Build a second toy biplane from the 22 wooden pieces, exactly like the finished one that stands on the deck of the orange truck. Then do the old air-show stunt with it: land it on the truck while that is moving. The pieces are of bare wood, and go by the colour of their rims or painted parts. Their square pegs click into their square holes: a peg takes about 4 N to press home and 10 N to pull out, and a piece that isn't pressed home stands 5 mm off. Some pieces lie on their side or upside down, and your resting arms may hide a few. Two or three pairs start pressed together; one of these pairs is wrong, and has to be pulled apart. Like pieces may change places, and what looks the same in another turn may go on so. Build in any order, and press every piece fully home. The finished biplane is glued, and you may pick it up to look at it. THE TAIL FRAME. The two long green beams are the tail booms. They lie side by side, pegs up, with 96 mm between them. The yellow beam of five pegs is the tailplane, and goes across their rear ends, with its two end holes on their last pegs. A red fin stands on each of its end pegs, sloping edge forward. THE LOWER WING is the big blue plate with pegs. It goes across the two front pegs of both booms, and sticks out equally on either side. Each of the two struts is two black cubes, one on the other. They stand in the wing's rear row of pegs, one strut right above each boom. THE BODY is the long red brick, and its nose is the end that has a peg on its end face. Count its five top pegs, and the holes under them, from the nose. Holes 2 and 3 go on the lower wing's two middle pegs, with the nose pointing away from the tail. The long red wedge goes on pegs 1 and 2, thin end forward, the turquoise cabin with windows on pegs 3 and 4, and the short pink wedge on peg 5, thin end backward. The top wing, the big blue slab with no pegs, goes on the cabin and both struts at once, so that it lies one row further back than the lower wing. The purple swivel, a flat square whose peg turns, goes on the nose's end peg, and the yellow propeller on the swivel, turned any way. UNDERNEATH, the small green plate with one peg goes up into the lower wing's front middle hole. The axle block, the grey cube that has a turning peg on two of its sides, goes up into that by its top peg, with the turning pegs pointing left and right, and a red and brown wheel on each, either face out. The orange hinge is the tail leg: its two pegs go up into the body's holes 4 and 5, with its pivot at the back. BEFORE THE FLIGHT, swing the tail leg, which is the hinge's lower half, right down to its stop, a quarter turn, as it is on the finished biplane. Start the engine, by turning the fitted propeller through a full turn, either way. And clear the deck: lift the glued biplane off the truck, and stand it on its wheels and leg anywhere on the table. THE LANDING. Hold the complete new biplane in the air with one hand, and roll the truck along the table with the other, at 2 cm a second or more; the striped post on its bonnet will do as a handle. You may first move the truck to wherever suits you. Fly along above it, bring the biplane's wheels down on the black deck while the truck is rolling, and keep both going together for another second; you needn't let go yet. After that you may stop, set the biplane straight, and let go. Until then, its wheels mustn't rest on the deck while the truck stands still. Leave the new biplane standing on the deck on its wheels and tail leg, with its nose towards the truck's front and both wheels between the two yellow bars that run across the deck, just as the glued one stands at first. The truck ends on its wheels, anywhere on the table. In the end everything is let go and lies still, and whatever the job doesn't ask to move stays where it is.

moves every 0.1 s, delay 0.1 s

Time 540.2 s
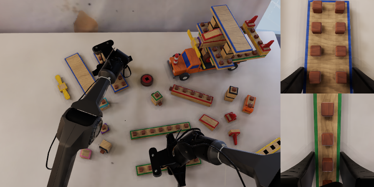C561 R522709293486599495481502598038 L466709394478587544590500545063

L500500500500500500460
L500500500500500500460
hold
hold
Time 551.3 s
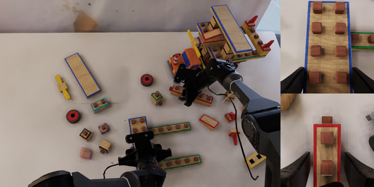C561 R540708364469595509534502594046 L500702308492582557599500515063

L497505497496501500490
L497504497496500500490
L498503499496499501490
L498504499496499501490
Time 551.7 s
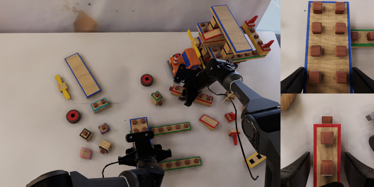C561 R540708364469595509534502594046 L500703307494583555599499513063

L498504500496499501490
L499504500495499500490
L499504500496498499490
L499504500497498499490
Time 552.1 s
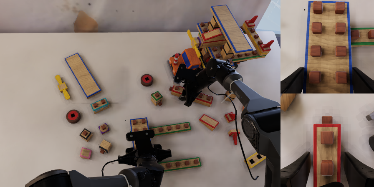C561 R540708364469595509534502594046 L500703307493584553599501511063

L499504500497498499490
L498504500497497499490
L498504500498497499490
L499504500498497499490
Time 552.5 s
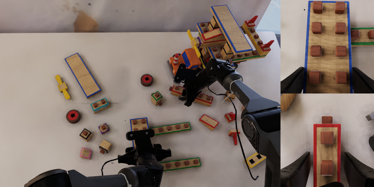C561 R540708364469595509534502594046 L500703307493585553599501511063

L499505500498497499490
L499504500498498499490
L498501499503497500490
L497499498507496500490
L499499495506497501490
L501498493505500502490
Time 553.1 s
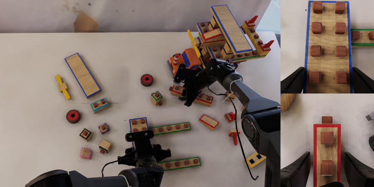C561 R540708364469595509534502594046 L500702307493583555599500513063

L501500494
L500501495
L500502498499500501490
L499503500498499500490
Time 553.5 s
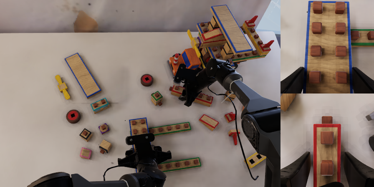C561 R540708364469595509534502594046 L500702306492581558599501513063

L499503500
L499502500
L500502499
L500502499
L500502499
L500502499
L500502499
L500502499
L498502500
L496503501499498500490
L497503501
L497503501498498500490
L497503500
L497503500
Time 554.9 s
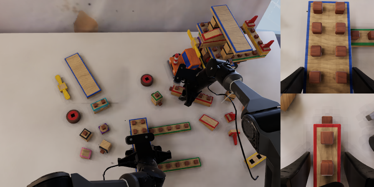C561 R540708364469595509534502594046 L500702307492582557599500513063

L497502500
L497502500
L497503500498498500490
L497503501497498500490
L497503501497498500490
L497503500497499500490
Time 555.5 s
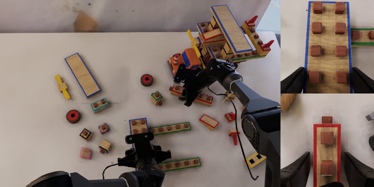C561 R540708364469595509534502594046 L500703307493583556599500513063

L497503501497499500490
L498503502496499500490
L498504502496499500490
L499504502495499500490
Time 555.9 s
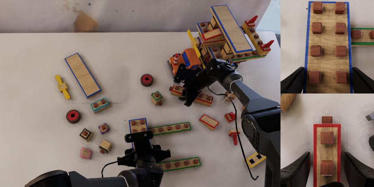C561 R540708364469595509534502594046 L499703307493584554599500513063

L499504500496498500490
L499503500
L500502500
hold
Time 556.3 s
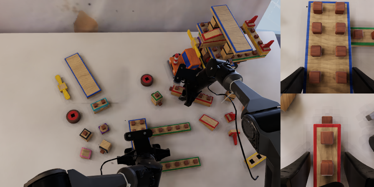C561 R540708364469595509534502594046 L499703307493586551599500514063

hold
hold
hold
hold
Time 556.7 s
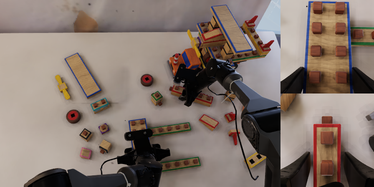C561 R540708364469595509534502594046 L499704307493586551599500513063

L496512495498499501490
L492522489496498502490
L486535481491497504490
L481546475488495505490
L482544476488495505490
L482540477489495505490
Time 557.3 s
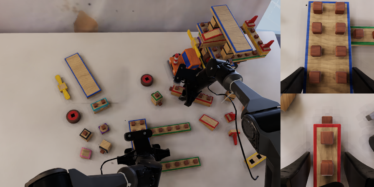C561 R540708364469595509534502594046 L499705307493586551599500514063

L489521487494497503490
L495507496499498501490
L499500500501499500490
L501495504503499500490
L501497503
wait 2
